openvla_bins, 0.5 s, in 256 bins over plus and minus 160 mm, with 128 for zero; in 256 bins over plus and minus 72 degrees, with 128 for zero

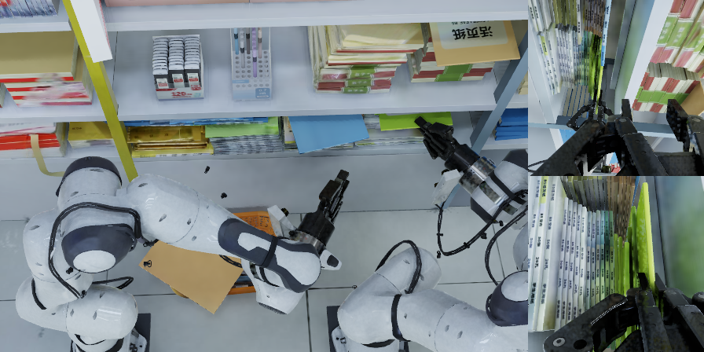R 391 -132 1644, -64 -68 34, 1 -45 -89, 8. L 184 8 1519, 48 -80 35, -15 -47 -87, 39. Camera 1306, 0 -47 -89

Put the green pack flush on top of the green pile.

122 161 110 126 128 128 69 128 128 128 128 128 128 111
